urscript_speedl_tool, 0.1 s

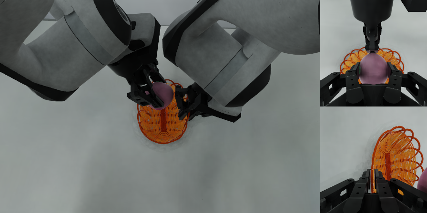R 62 733 464, -40 92 3, -91 -40 9, 8. L -5 649 467, 50 87 -5, -9 0 -100, 48. Camera 772, 0 83 55, 100 0 0

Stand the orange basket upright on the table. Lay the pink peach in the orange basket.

speedl(in_tool([0.000, 0.000, 0.000, 0.00, 0.00, 0.00]), a=5) # right
rq_move(248) # right
speedl(in_tool([-0.014, -0.003, 0.019, 0.00, 0.00, 0.00]), a=5) # left
rq_move(232) # left
